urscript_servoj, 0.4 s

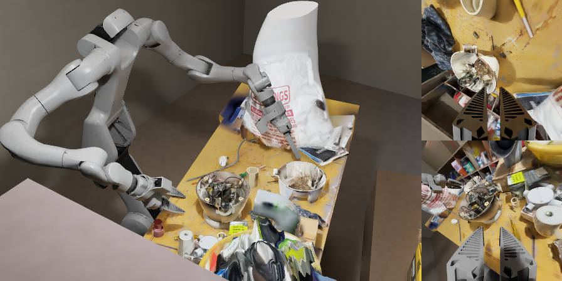R joints -126 -52 43 -127 78 -54 17, 341 -262 130, 47 56 -69, 29 -83 -48, 45. L joints 44 34 19 -92 74 -44 -60, 667 204 115, 58 -15 -80, -30 88 -38, 36. Camera 888 -1465 1308, -28 78 -56, 94 34 0
servoj([-2.1940, -0.9140, 0.7528, -2.2242, 1.3556, -0.9406, 0.3028]) # right
rq_move(159) # right
servoj([0.7750, 0.5868, 0.3321, -1.6021, 1.2906, -0.7600, -1.0444]) # left
rq_move(179) # left

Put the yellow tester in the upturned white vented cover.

servoj([-2.2907, -0.8964, 0.7731, -2.3234, 1.1218, -0.8431, 0.3130]) # right
rq_move(154) # right
servoj([0.7474, 0.6557, 0.3241, -1.7073, 1.1176, -0.7460, -1.1940]) # left
rq_move(178) # left
